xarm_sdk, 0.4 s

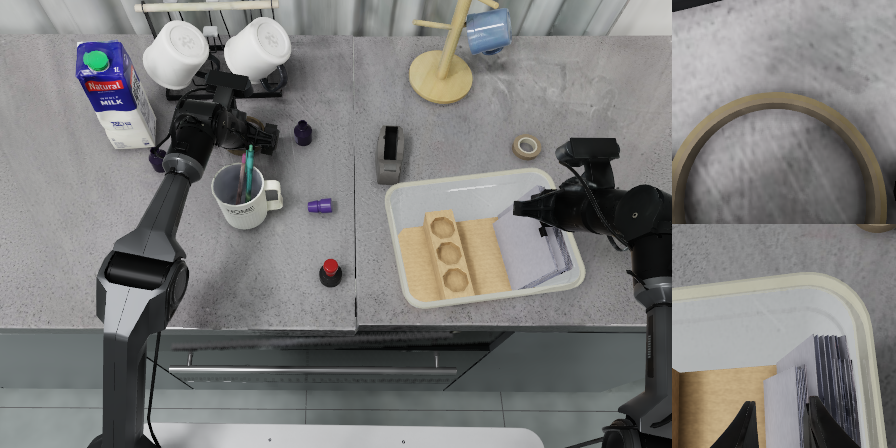R 379 -301 147, 53 21 -82, 12 -98 -18, 18. L 589 185 12, 51 -12 -85, -21 -98 1, 94. Camera -3 8 849, 44 0 -90, 1 -100 1
right.set_servo_cartesian([378.9, -300.5, 147.4, -167.9, -32.7, 0.6])
right.set_gripper_position(156)
left.set_servo_cartesian([588.7, 185.0, 12.2, 179.5, -31.4, -12.1])
left.set_gripper_position(804)

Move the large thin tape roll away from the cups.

right.set_servo_cartesian([426.7, -271.7, 181.8, -169.4, -31.3, -2.0])
right.set_gripper_position(267)
left.set_servo_cartesian([588.1, 185.7, 14.4, 179.5, -31.4, -11.6])
left.set_gripper_position(681)
